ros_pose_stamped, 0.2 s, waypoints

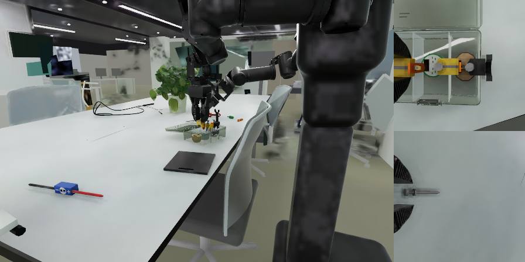R 570 -321 33, 57 43 -71, 60 -80 0, 27. L 420 11 92, -2 -3 -100, -94 35 1, 24. Camera 89 833 297, 38 -89 -28, -92 -39 -1
right_pose: {position: {x: 0.5703, y: -0.3213, z: 0.0328}, orientation: {x: -0.876, y: -0.291, z: -0.364, w: 0.123}}
right_gripper: {position: 0.0269}
left_pose: {position: {x: 0.4205, y: 0.0106, z: 0.0925}, orientation: {x: 0.572, y: -0.820, z: 0.006, w: 0.015}}
left_gripper: {position: 0.0238}

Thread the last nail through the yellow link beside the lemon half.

right_pose: {position: {x: 0.5703, y: -0.3213, z: 0.0329}, orientation: {x: -0.876, y: -0.291, z: -0.363, w: 0.123}}
right_gripper: {position: 0.0271}
left_pose: {position: {x: 0.4216, y: 0.0108, z: 0.0853}, orientation: {x: 0.572, y: -0.820, z: 0.006, w: 0.013}}
left_gripper: {position: 0.0122}
